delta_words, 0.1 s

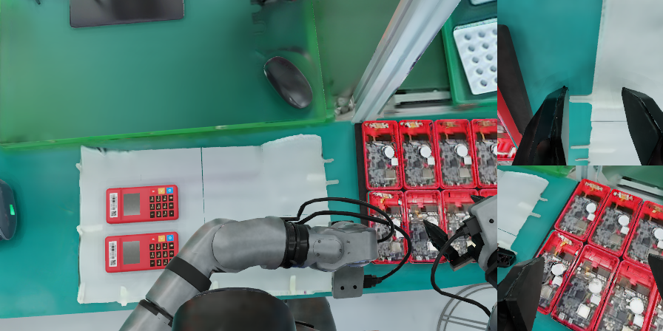R 309 794 109, -35 66 67, 89 1 45, 79. L 148 927 85, -3 99 15, -100 -1 -7, 39. Camera 939, 0 97 23, 100 0 0

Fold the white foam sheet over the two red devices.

R right 0 tipaway 0 open 1 L right 3 tipright 1 close 39
